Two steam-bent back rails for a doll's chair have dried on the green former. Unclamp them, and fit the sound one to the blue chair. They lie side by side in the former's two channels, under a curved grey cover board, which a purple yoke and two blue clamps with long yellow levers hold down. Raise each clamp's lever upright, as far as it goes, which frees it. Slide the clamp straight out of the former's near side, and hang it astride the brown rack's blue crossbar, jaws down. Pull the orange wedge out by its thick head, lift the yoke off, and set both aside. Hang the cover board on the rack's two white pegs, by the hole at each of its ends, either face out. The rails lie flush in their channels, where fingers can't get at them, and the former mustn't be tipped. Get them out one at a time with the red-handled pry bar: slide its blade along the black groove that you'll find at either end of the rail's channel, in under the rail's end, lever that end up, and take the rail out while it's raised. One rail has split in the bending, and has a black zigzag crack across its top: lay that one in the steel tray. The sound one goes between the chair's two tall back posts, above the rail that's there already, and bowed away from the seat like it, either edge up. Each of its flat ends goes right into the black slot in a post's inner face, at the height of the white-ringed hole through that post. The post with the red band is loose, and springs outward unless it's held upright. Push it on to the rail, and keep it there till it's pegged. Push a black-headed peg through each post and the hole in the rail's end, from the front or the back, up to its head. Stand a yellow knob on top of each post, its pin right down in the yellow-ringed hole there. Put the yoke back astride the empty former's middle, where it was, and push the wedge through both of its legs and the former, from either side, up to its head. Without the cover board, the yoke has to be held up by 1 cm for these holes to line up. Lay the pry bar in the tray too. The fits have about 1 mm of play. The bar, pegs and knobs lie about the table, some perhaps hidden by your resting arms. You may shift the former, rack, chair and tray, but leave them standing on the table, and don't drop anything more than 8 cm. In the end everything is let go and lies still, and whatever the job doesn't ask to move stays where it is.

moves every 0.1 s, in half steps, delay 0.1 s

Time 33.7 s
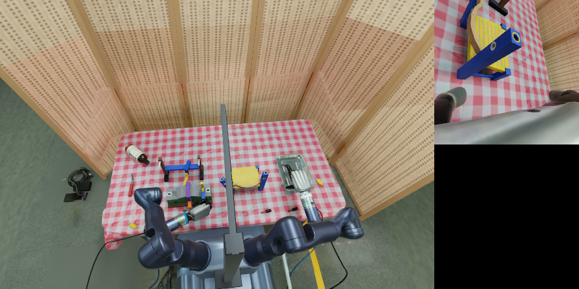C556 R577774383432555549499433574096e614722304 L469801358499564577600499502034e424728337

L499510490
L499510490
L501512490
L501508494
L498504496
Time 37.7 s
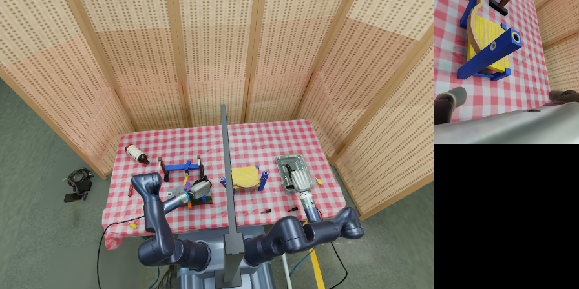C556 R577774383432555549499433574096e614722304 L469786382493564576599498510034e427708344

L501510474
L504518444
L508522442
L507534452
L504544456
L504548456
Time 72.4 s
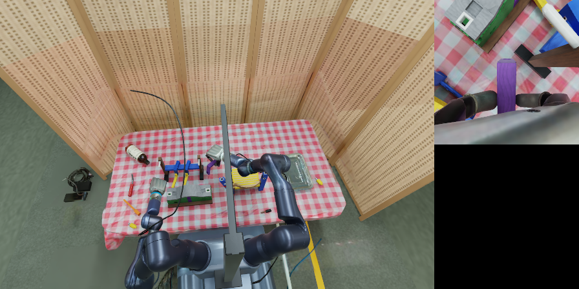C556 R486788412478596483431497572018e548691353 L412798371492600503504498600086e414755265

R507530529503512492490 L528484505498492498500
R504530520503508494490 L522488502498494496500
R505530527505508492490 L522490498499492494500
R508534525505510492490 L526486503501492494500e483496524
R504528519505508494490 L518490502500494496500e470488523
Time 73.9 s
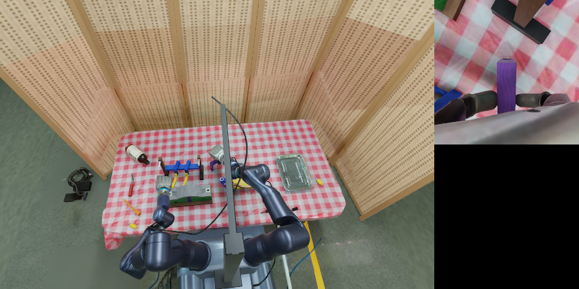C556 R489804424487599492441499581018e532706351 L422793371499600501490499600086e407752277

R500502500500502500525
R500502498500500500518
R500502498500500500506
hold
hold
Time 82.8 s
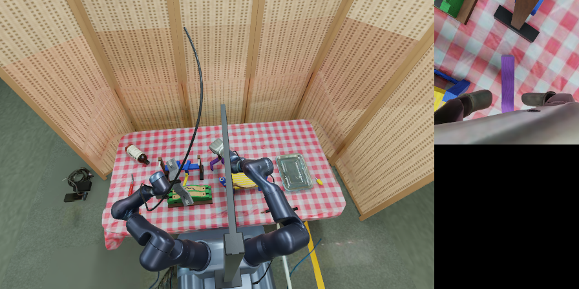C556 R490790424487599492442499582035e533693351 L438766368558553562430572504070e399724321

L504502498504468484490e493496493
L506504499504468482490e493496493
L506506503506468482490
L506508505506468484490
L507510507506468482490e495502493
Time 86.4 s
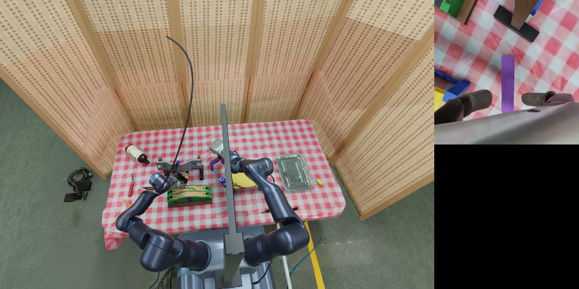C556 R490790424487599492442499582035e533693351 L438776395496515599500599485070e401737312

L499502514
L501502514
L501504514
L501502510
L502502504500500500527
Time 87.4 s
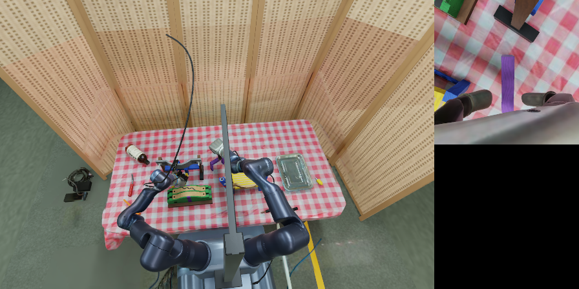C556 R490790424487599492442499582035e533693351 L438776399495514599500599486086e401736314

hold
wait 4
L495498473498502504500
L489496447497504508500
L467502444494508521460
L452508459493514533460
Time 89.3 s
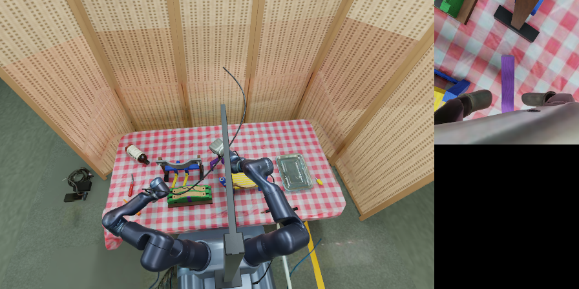C556 R490790424487599492442499582035e533693351 L409789380512541590435572476041e392725310

L438534496485518533500
L440534496485518533500
L440532498485516533500
L440534498483516532500
L440536500483518530500
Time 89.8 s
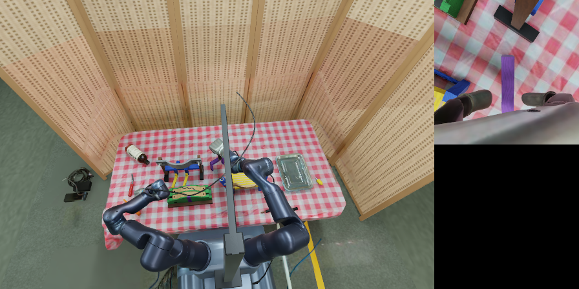C556 R490790424487599492442499582035e533693351 L393798378511558581414546479041e393723313

L442536500483518530500
L442534500483516532500
L444534500483514532500
L444534500483514532500
L448532501483514530500
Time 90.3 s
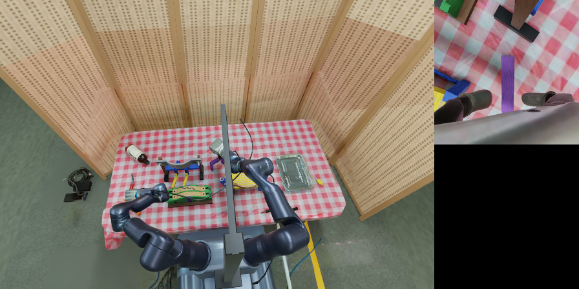C556 R490790424487599492442499582035e533693351 L377807377502573569402516486041e397726317

L468520503490508519500
L476516504492506517500
L474516503490508519500
L476516504490506517500
L480512504493504513500
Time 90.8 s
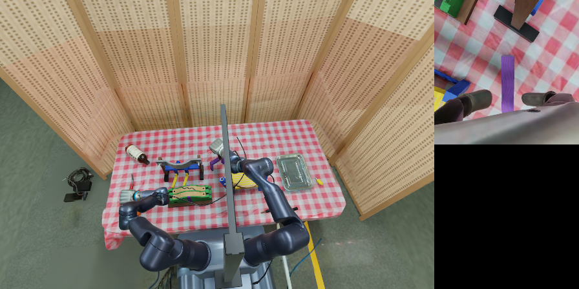C556 R490790424487599492442499582035e533693351 L367813376492579560400496491041e402731320

L489508505497504508500
L492506503497504506500
L490506503497504508500
L490506503495502508500
L494506503495502506500
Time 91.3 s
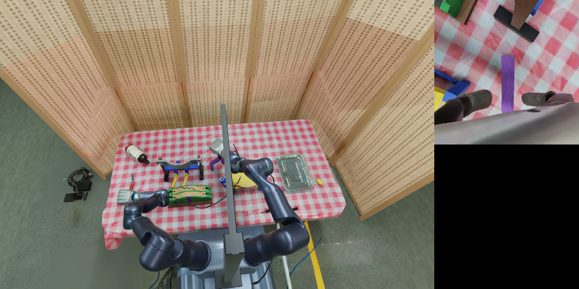C556 R490790424487599492442499582035e533693351 L363815376487581557401488494041e405734321

L494504503497502506500
L494506503497504508500
L495504506497504506500
L500502504
L502498504
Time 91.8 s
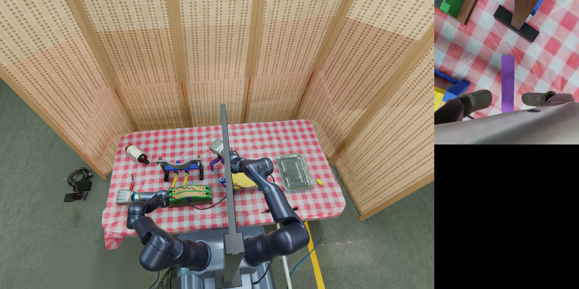C556 R490790424487599492442499582035e533693351 L361816376484582555402483496041e408736322

L502498504
L502498504
L502498504
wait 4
L497514510
L496526518
L503526514
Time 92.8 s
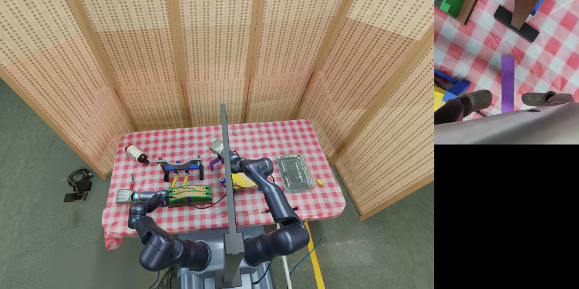C556 R490790424487599492442499582035e533693351 L360817377483582555402482496041e410737323

L503522512
L499518510500498498500
L503518510
L503514508
L504510502500500500462
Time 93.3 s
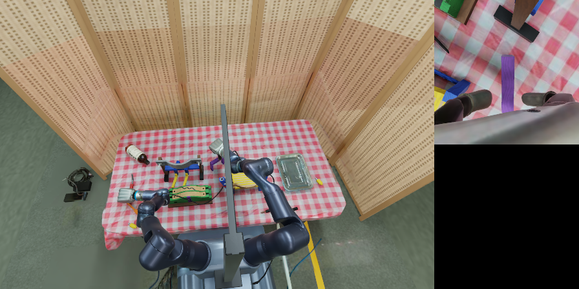C556 R490790424487599492442499582035e533693351 L359821380483582555402483496041e416741324

L502504500500500500462
L502502500500500498485
L502502500500500498485
L500502498500500500485
L500492496
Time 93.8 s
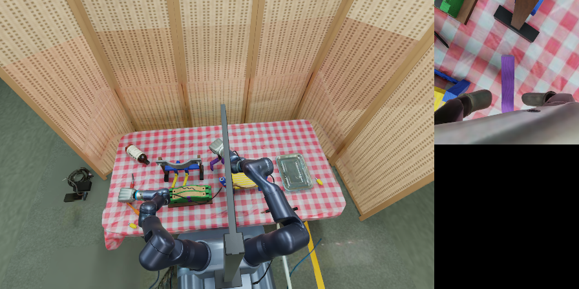C556 R490790424487599492442499582036e533693351 L360822381484582556402483496019e418742325

L500482498
L496484500
L492492497
hold
hold
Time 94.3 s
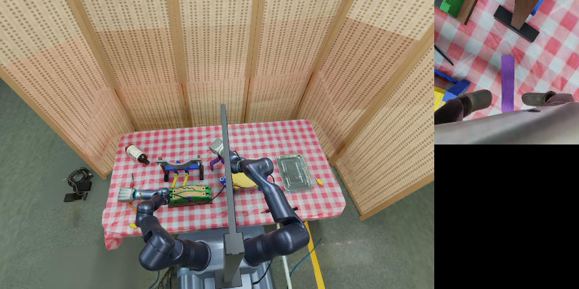C556 R490790424487599492442499582036e533693351 L360820381484582556402483496019e415740325

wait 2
L510494499503492492490
L522490498504488482490
L536486498506482477490
L543484496507478475490
L551488493507478473490
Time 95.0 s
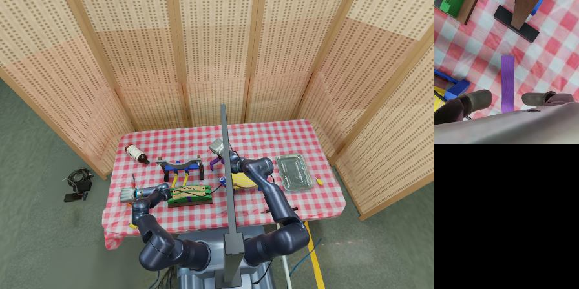C556 R490790424487599492442499582036e533693351 L365818380488582556401496486019e411736325

L557488498509478473490
L559492494509476473490
L561494494509476473490
L565496494509478473490
L565496492509478475490
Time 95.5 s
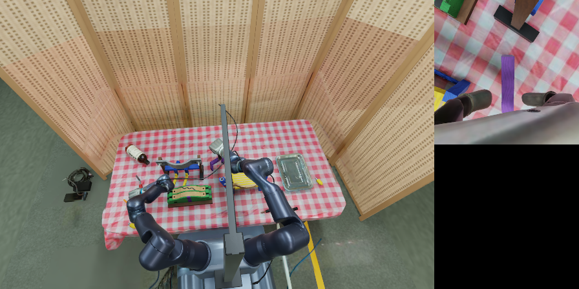C556 R490790424487599492442499582036e533693351 L380817378496579561408521467019e408731326

L561498492508476477490
L553500491508478479490
L539500496506486484490
L531502495503488486490
L527502495503486488490
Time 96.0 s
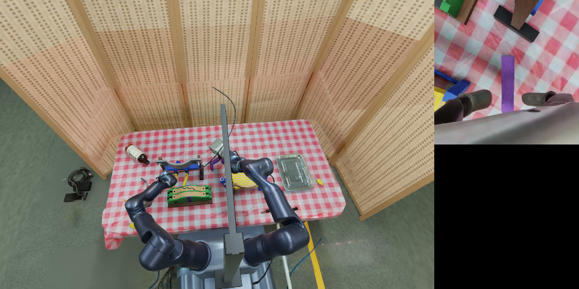C556 R490790424487599492442499582036e533693351 L393816376499576565420539454019e408731326

L526502497505488488490
L522504498503490490490
L514508497501494494490
L508512499
L508514501
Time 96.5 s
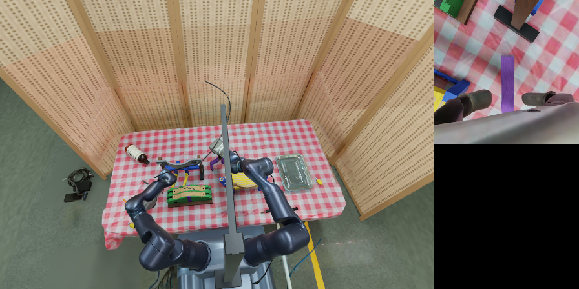C556 R490790424487599492442499582036e533693351 L397817375498574567427545448019e408731326

L508512503502500498490
L508512503502498498490
L506512503
L504506500500500498529
L504502502500502498529
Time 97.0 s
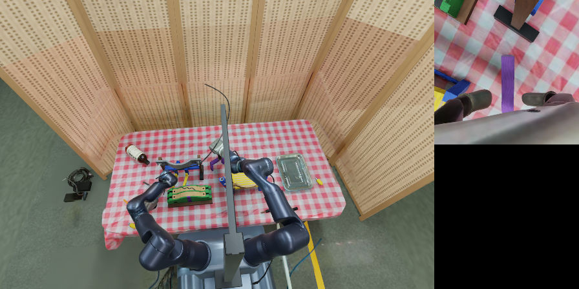C556 R490790424487599492442499582036e533693351 L398820375498574567428546447019e409733326

L502500502500500498521
L500500502500500500507
hold
hold
hold
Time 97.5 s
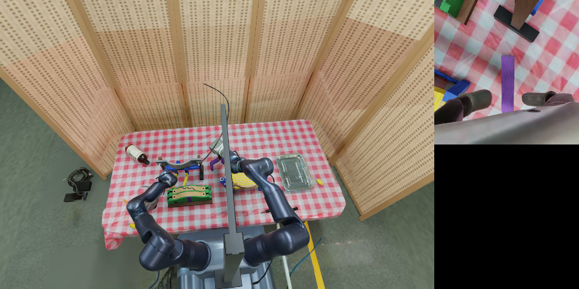C556 R490790424487599492442499582036e533693351 L398820375499574567428546448038e409733325

hold
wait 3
L502482482502500498500
L502464464504500496500
L489468465513496489500
L488482479524494480500
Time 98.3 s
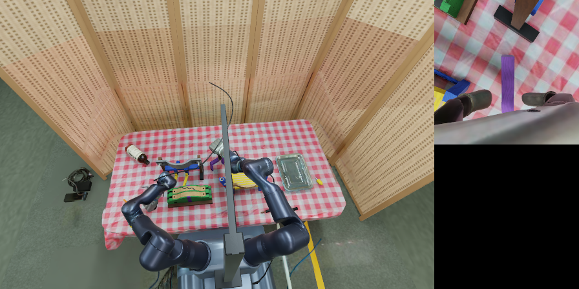C556 R490790424487599492442499582036e533693351 L399816372501571570429550450038e404732320

L487490487529492475493
L489490491527490473493
L489488493527488473500
L490490495525486470500
L490490495523484470500
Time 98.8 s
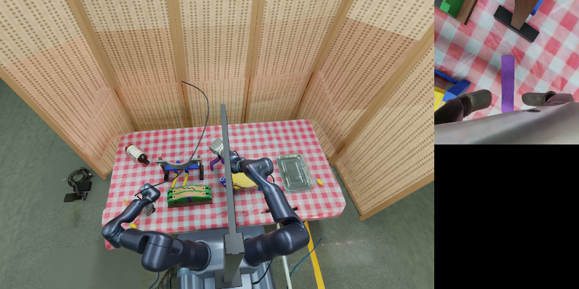C556 R490790424487599492442499582036e533693351 L398813369510552585447575460037e392732300

L492488497523484470500
L492486495521484468500
L490486497519482468500
L490486499515478467500
L492488499515478467500
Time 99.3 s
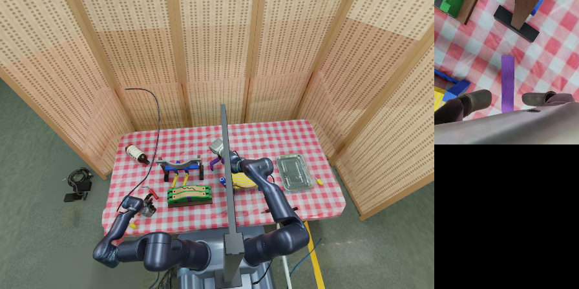C556 R490790424487599492442499582036e533693351 L396810369510533594475592470037e389732283

L496488500513478467500
L494490499511476467500
L496488502510476465500
L494490501508476465500
L494490501505476466500
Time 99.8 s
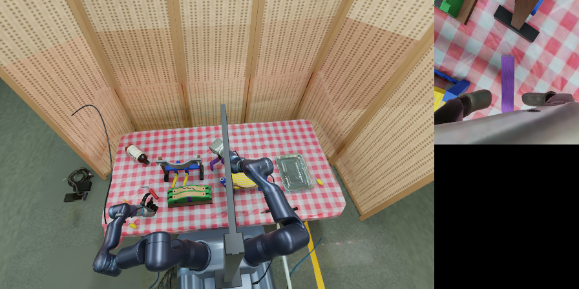C556 R490790424487599492442499582036e533693351 L395808369500522598507597478037e391735275

L496492502505476466500
L498494502503476466500
L498494502501476466500
L498494502499476466500
L498496504499476466500
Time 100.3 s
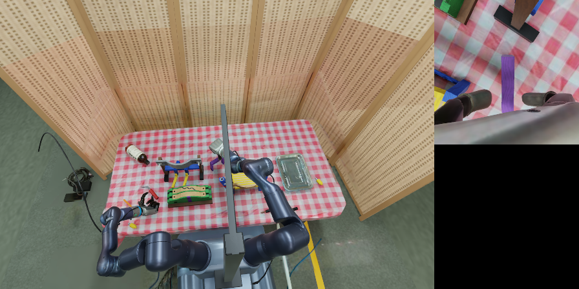C556 R490790424487599492442499582036e533693351 L394806370486521597539591486037e393738274

L501496506499476468500
L501498506497476468500
L501500506495476467500
L501500506495476467500
L503500506495476469500
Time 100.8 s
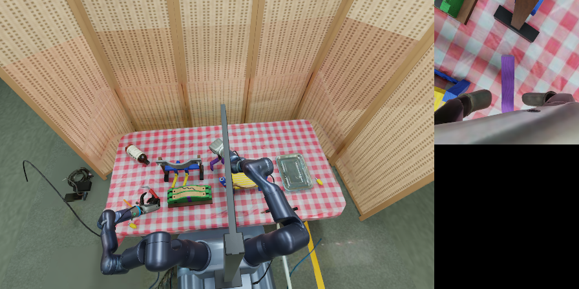C556 R490790424487599492442499582036e533693351 L394806371472530591565575495037e395741276

L503502506495476469500
L503504508495476469500
L503506508493476469500
L505506509493476469500
L505506509493474471500
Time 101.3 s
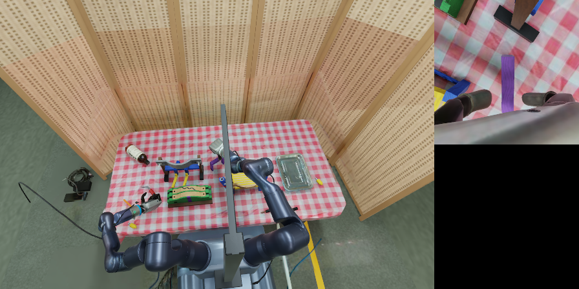C556 R490790424487599492442499582036e533693351 L394808372463545581583555508037e397743278

L505508509491474471500
L503510508493474471500
L503510506493474473500
L505512507493474473500
L505510507493472473500
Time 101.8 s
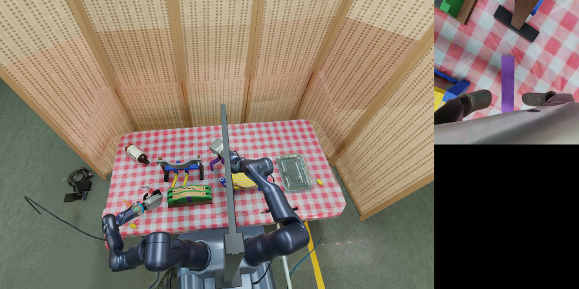C556 R490790424487599492442499582036e533693351 L395811374459561568591534524037e400747279

L504512504493470473500
L504510504494472475500
L502512502494472477500
L500506500495482485500
L500504498495482485500
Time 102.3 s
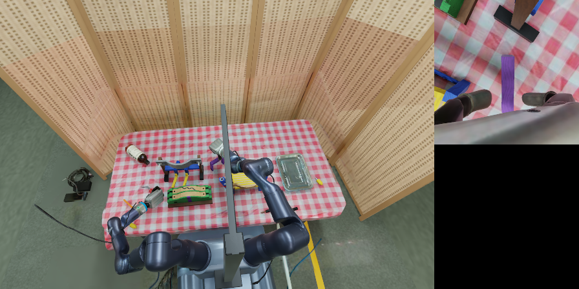C556 R490790424487599492442499582036e533693351 L397814375459574553588517544037e404750277

L502508498496474480500
L502506498497482486500
L500506496497484488500
L498504496497482488500
L500504496499488492500e502498484
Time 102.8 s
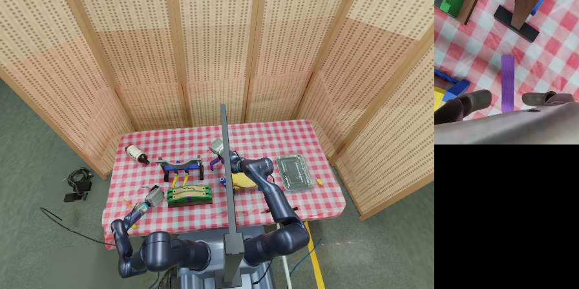C556 R490790424487599492442499582036e533693351 L397816375462581544581507558037e407752275

Le495494489
L498500498
L496498498
hold
hold
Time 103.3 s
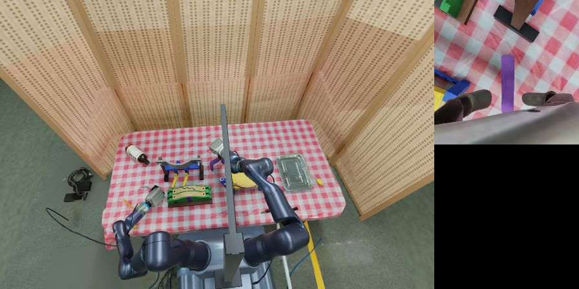C556 R490790424487599492442499582036e533693351 L397816374462582542579505561037e407752273

hold
hold
L499506506500492500500
L497514512500484500500
L499522514500482500500
L495524514500482500500
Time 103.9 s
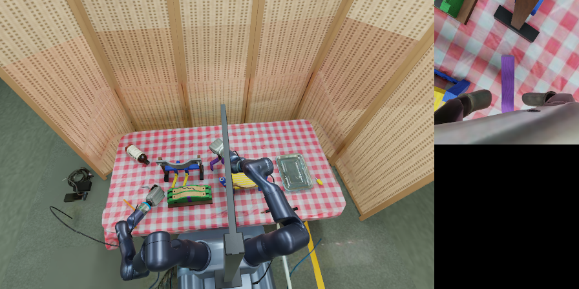C556 R490790424487599492442499582036e533693351 L396818376459582540575505566037e409753273

L497516510500488500500
L497514508e493496505
L495514508e487492511
L493514507
L497508508
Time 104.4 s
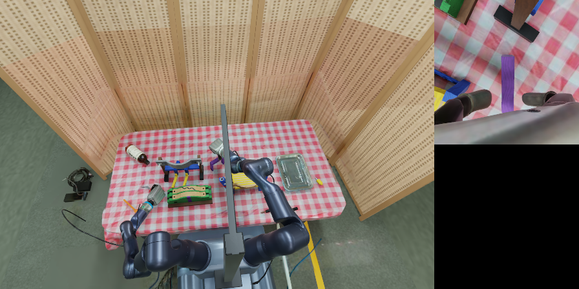C556 R490790424487599492442499582036e533693351 L395822378456582537570506571037e410755274

L499502506500498500466
L500500502500498500466
L502500502502500500485
L502502500500500500485
L502502500500500498485
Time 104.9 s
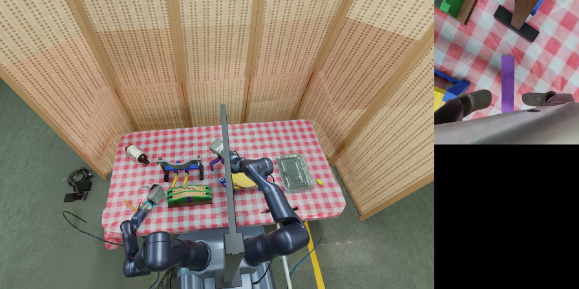C556 R490790424487599492442499582036e533693351 L395823378456582536569505572020e410755275

L502490502
L500480500
L498484500e485488488
L494496497e488490495
hold
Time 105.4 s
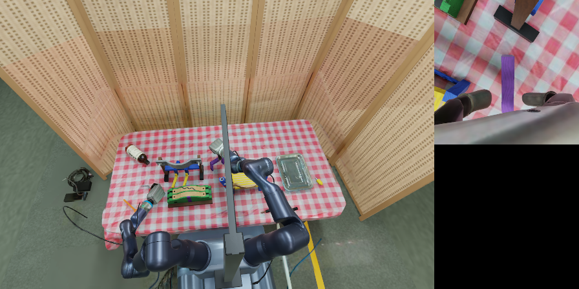C556 R490790424487599492442499582036e533693350 L395820379457582537570505571020e409754274

hold
hold
R502492480499510506500 L494496499499504512490
R504482458499518510500 L490492501500510524490
R499470446501522514500 L488490501499512528490
R493460445502524516500 L486492499499512526490
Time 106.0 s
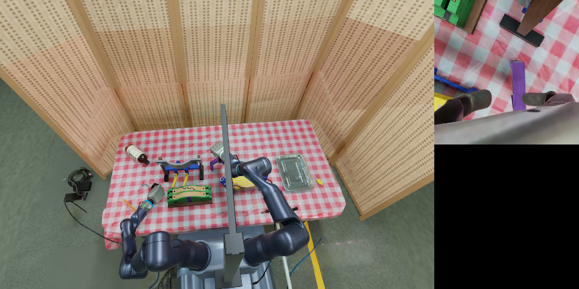C556 R491789418482598492449497586036e530689348 L394819379450578539572512568020e407752273

R493464447501522514500 L488492499500512524490
R485466446501520514500 L488492499500510524490
R480466444501518514500 L490490501500512524490
R476466439501516514500 L490490499500512524490e478482496
R485476464501510508500 L492494499499508514490e482484496
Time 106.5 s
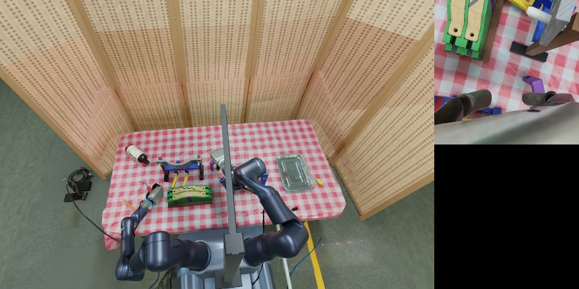C556 R488781403469595496466493594036e523680341 L391816379439565544574529561020e405750271

R480482464499510508500 L492494497499508514490
R471482451497512512500 L492490499500510520490
R460480438497512514500 L492488499500512524490
R478486464499508508500 L492494499499508514490
R471498465497508508500 L492492499501510514490
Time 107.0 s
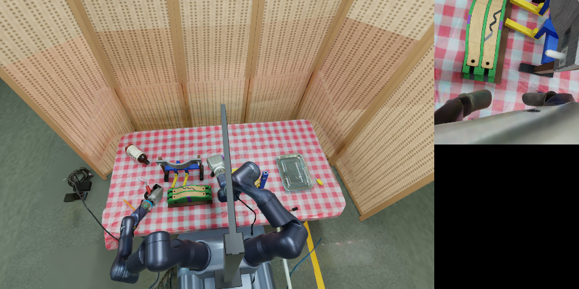C556 R481776391460592498476491597036e517676334 L390814379433556549574540554020e402747271

R458504458495510510500 L494488499500512520490
R443506444495510512500 L492486499500514522490
R469502467497506508500 L494492499501508514490
R466516477495504506500 L494494497499508514490
R454528479495506508500 L496490500500512520490
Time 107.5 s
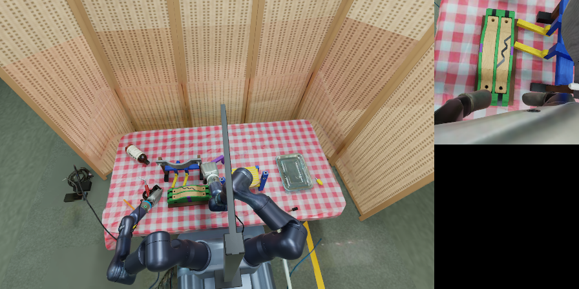C556 R472777382453588498483493598036e511677329 L388812379431546556572551548020e400745270

R439538468493506509500 L492488499500516524490
R468524479495504506500 L494494497501510514490
R469528491496502504500 L494492497501508514490
R458542498495504506500 L496490498500512518490
R449556489493504507500 L496486500500516522490
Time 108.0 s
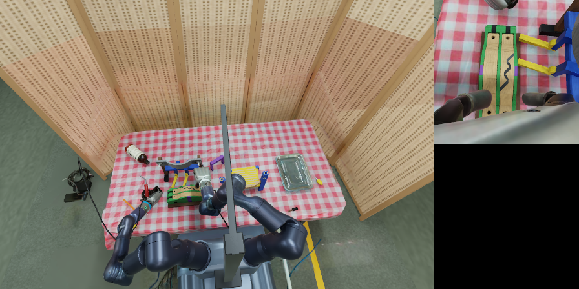C556 R460784378447585497487496599036e506685328 L387809378431534563567562540020e398743269

R475538491 L494494497499508512490
R476536498496500502500 L496490498500512518490
R465544505496502504500 L496484498501520528490
R476536498 L494482495501524532490
R497518494 L494482495499524532490
